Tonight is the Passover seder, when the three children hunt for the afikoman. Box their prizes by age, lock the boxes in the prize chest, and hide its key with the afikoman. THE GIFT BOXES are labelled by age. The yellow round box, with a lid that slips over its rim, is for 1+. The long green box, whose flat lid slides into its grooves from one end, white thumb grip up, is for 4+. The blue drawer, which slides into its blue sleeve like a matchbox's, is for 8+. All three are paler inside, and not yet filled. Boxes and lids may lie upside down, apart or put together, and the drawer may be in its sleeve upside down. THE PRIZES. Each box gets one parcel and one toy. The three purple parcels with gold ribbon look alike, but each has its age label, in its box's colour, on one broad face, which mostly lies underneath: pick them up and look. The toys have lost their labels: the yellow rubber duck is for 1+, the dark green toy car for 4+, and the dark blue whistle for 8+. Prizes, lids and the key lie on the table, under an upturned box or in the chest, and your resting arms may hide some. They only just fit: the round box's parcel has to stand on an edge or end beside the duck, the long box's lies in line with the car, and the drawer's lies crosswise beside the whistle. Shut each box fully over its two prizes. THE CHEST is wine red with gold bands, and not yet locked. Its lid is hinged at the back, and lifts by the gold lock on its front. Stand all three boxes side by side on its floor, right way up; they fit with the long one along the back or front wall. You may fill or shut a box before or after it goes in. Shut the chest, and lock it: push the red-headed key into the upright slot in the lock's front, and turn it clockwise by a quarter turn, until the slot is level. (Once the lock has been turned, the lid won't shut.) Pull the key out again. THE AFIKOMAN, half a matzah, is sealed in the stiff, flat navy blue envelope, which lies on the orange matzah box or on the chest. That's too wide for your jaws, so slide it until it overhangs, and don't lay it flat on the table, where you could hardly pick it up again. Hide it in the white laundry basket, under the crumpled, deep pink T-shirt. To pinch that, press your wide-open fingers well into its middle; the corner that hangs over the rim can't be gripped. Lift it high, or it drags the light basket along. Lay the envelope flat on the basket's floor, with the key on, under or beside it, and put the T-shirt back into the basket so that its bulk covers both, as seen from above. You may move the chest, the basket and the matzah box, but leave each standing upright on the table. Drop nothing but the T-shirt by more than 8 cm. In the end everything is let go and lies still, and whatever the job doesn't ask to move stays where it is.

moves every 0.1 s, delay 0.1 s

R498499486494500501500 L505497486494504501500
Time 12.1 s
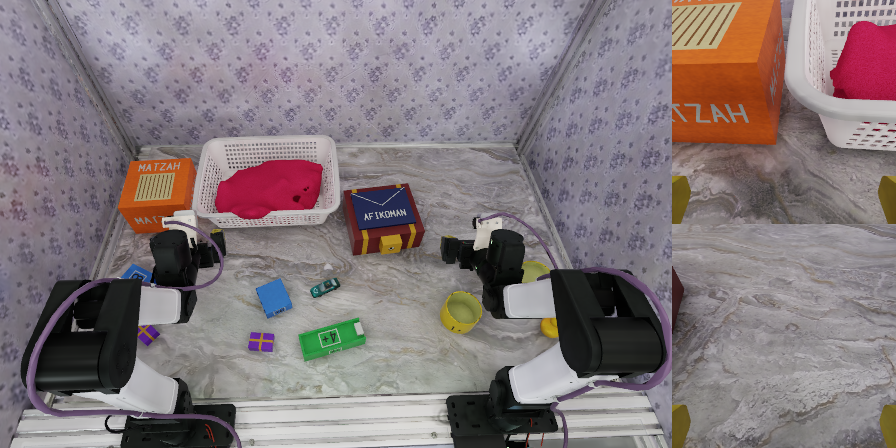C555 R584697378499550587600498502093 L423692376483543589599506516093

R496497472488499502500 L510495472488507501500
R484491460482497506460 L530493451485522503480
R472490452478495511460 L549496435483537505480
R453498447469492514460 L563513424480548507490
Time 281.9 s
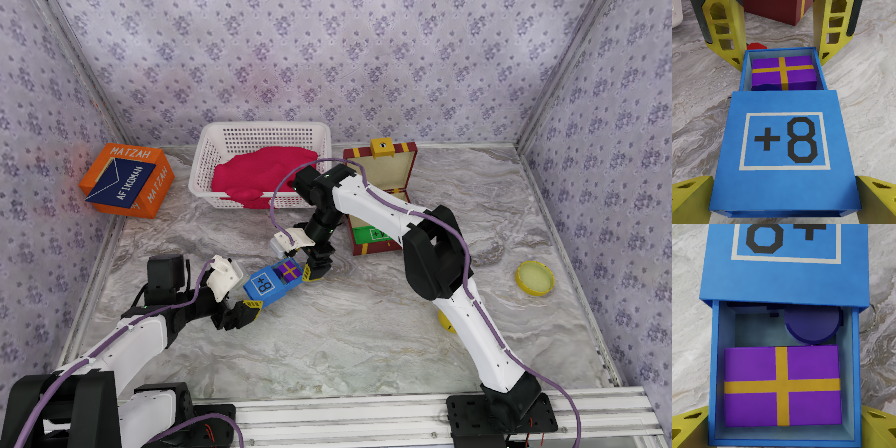C555 R482699356456581461438504579061 L462693341571553547557496418067

R500490506506503498490 L501494505505501499490
R500491506506503499490 L501494505504501499490
R500491505506503499490 L501494505504501499490
R500492504505503499490 L501495504503501499490
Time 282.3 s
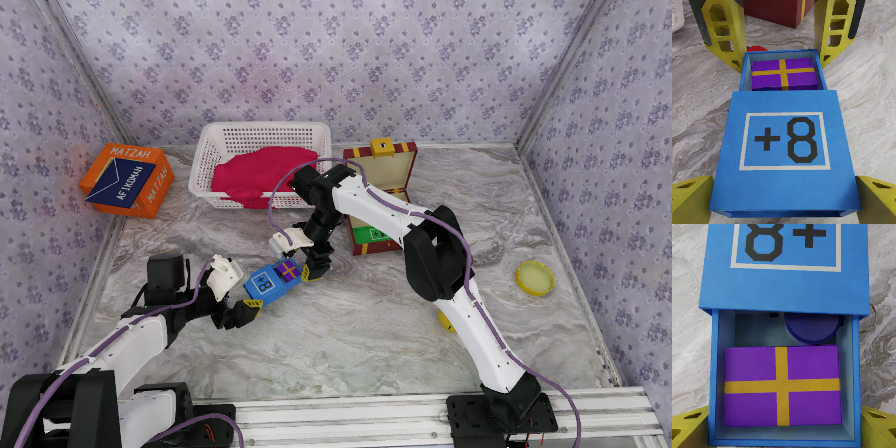C555 R482698356456582463439503580061 L462693341571552548557497418067

R500495503504502499490 L501497502
R499498502
R498501500
hold
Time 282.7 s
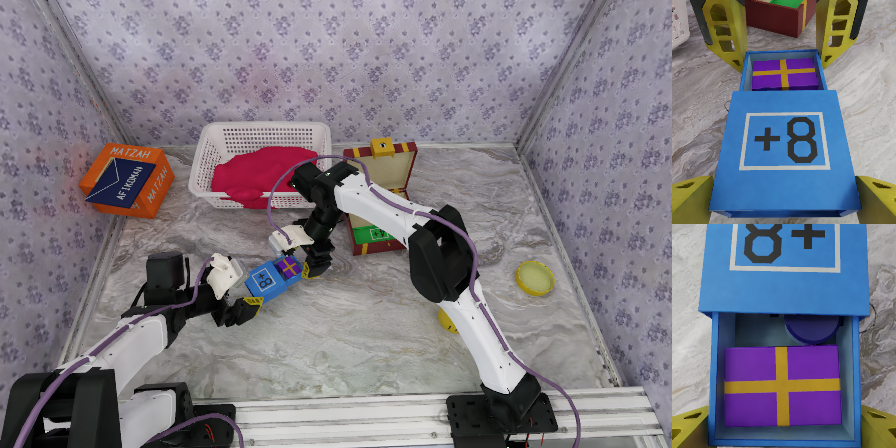C555 R483696357456584467441501581061 L463691342572550549556500417067

hold
hold
hold
R492498496503502497490
R486496491505505493490
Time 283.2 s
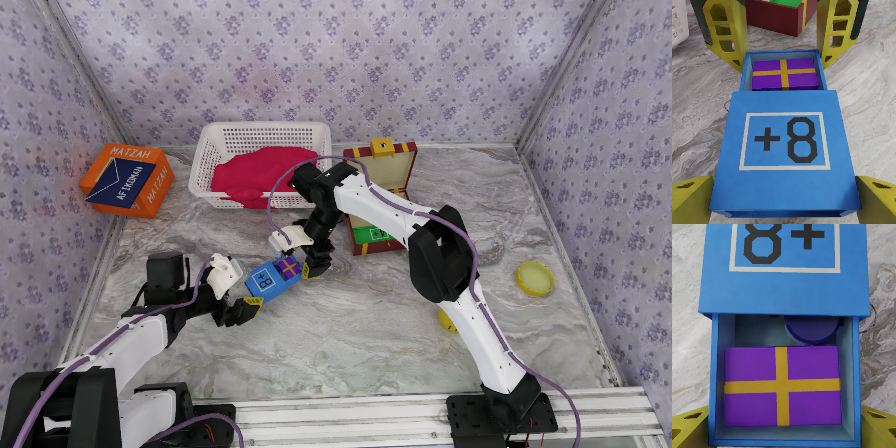C555 R483696357457584467442502581061 L463692342572550549556499417067

R481495488505503494490
R481495488503501497490
R490496496
R497497503
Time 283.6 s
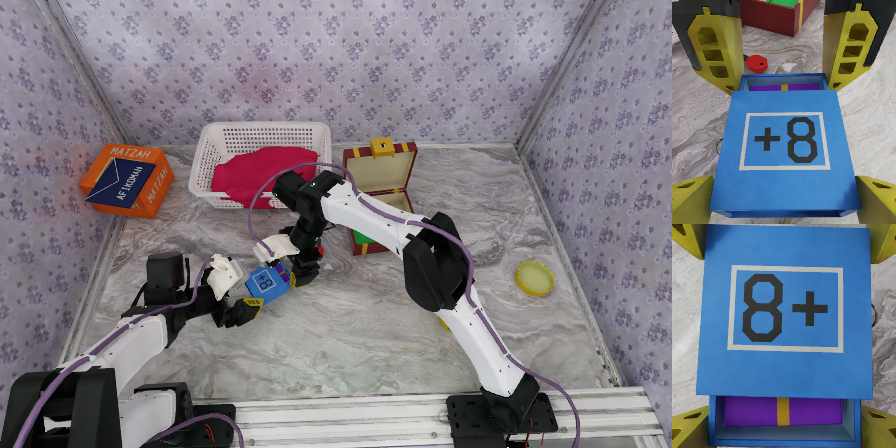C555 R477695351460587471442501582061 L463692342573550547555498417067

R500497506 L498500502
R501498505 L498500502
R501498505 L498500501
R501498505
